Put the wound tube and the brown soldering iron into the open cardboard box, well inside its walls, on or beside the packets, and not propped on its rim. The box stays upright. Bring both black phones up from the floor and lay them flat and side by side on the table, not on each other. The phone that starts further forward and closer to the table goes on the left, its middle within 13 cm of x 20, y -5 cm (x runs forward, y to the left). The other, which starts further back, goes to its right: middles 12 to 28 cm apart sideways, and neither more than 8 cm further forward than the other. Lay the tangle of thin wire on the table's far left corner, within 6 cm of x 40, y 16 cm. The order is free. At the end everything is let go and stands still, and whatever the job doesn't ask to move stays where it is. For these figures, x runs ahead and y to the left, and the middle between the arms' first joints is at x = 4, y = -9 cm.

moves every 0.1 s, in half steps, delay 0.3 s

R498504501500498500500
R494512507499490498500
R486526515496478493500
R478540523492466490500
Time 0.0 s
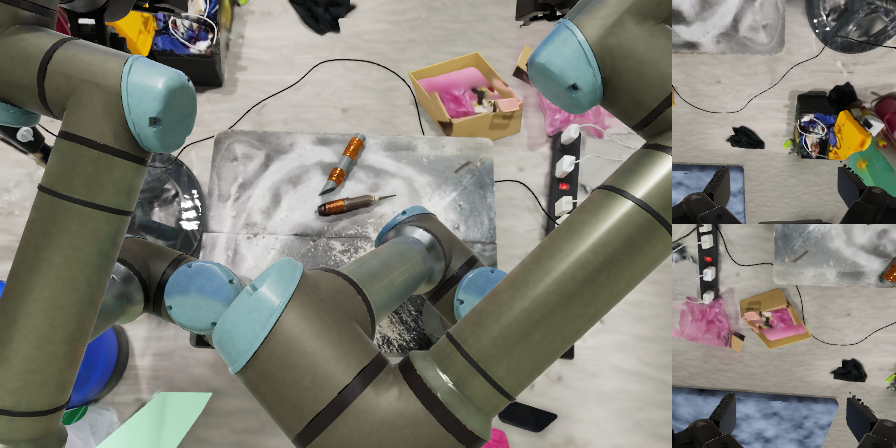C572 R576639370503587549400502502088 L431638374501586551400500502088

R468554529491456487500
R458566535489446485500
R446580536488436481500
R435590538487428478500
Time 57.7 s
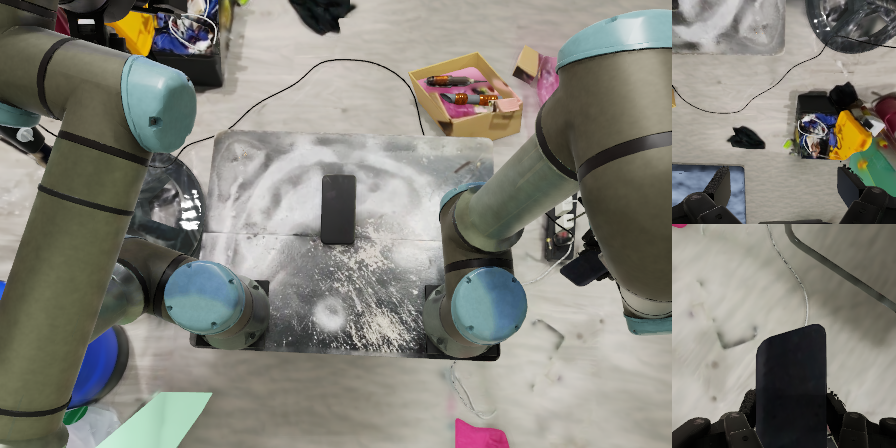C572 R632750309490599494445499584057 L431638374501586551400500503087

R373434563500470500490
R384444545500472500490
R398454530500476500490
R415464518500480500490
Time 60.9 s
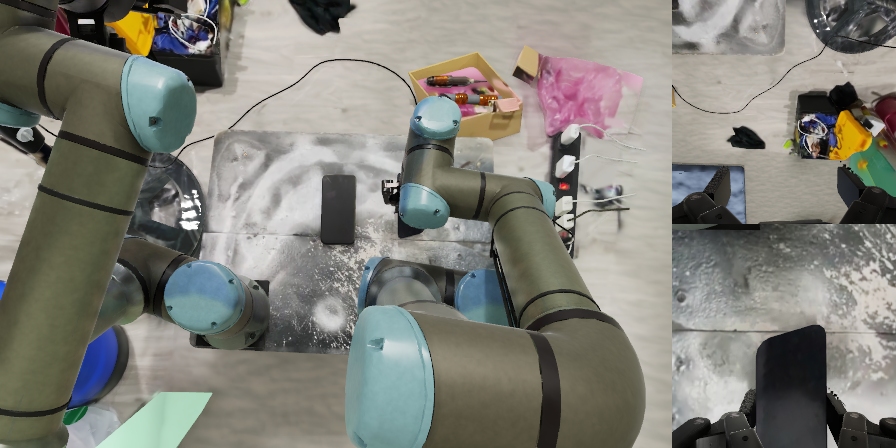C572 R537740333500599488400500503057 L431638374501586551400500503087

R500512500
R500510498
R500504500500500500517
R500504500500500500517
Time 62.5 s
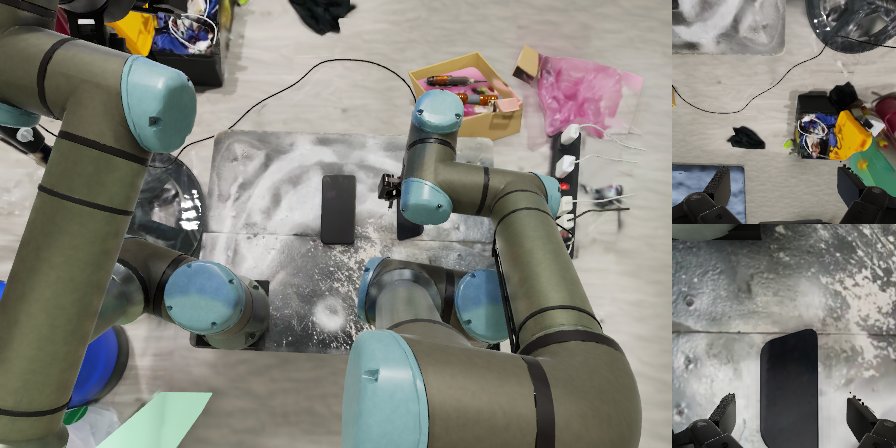C572 R537736333500599488400500503088 L431638374501586551400500503087

hold
R505488514504500501500
R517456549511500505500
R538406598520502509500
R564352633530504512500
R590304646540504512500
R613266635548504508500
R624242607549502500500
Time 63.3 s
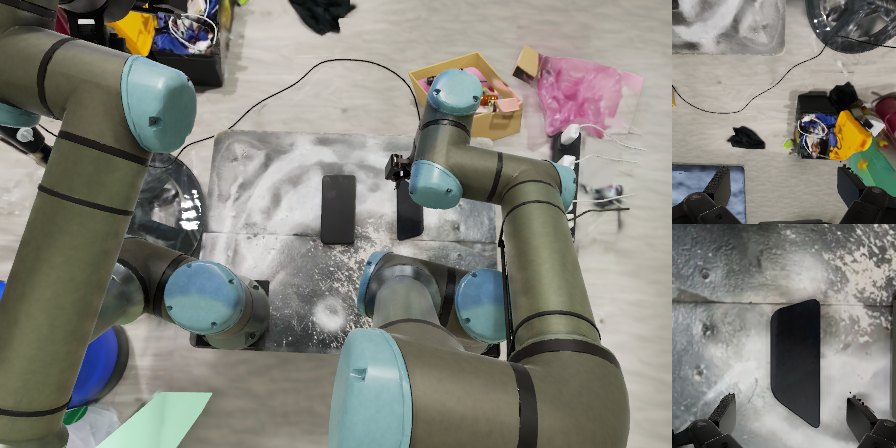C572 R541725345496600496400496504088 L431638374501586551400500503087

R622230571549502492500
R604242536545500486500
R582274510539500483500
R555324495529500484500
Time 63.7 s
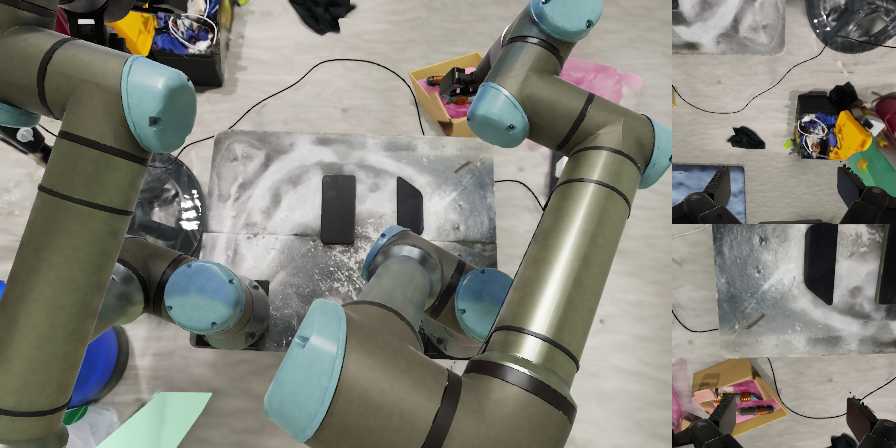C572 R561682368493596525400491504088 L431638374501586551400500503087

R531388491519500488500
R512450495507500496500
R502488499
hold
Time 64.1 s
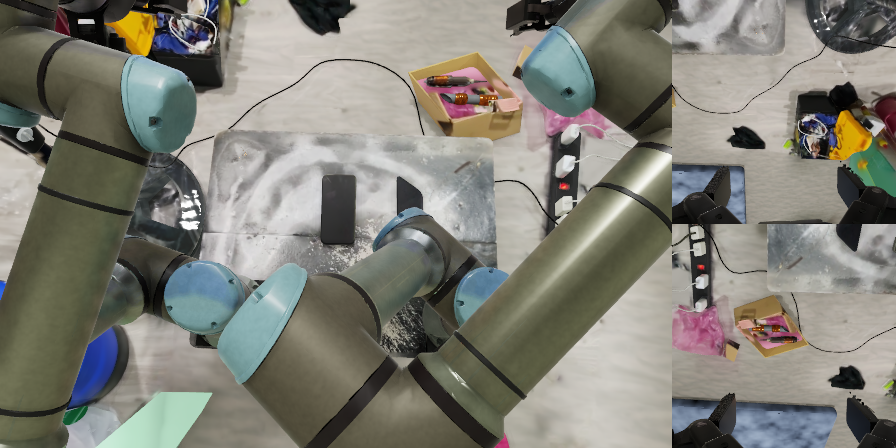C572 R576643370501588547400500503088 L431638374501586551400500503087

hold
hold
hold
hold
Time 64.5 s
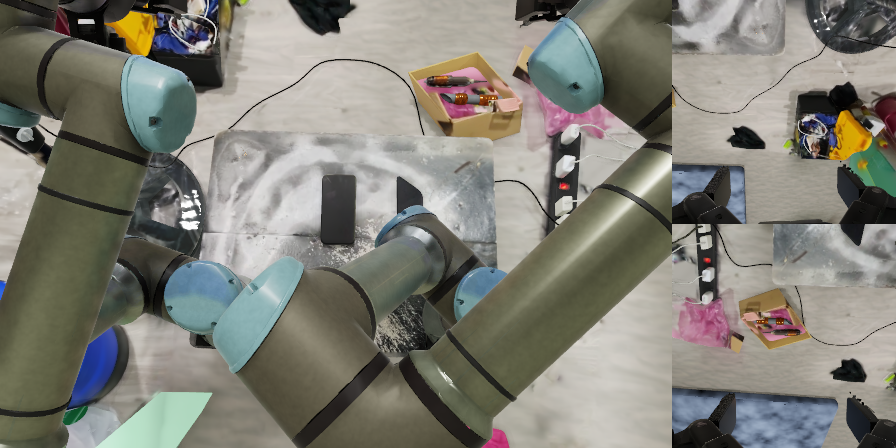C572 R576639370502587549400501503088 L431638374501586551400500503087

hold
hold
hold
hold
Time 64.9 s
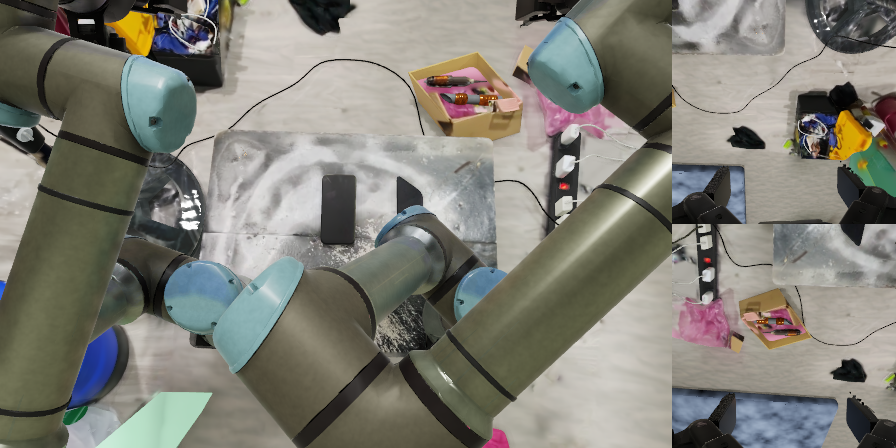C572 R576639370502587549400501503088 L431638374501586551400500503087

hold
hold
hold
hold
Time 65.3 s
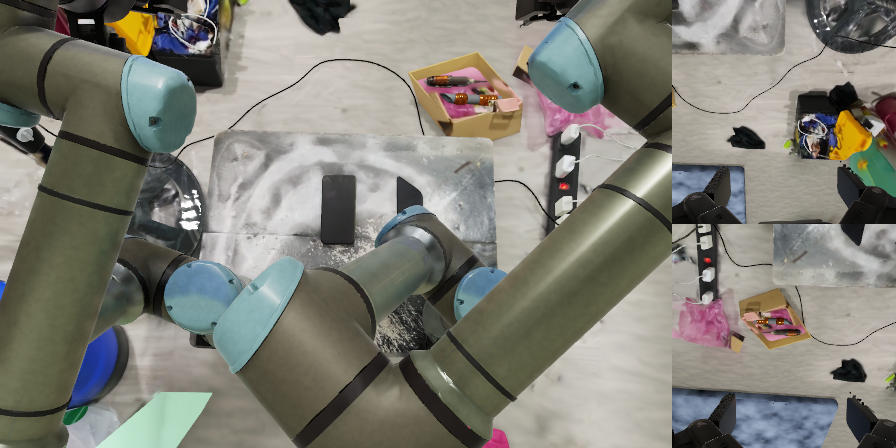C572 R576639370502587549400501503088 L431638374501586551400500503087

done
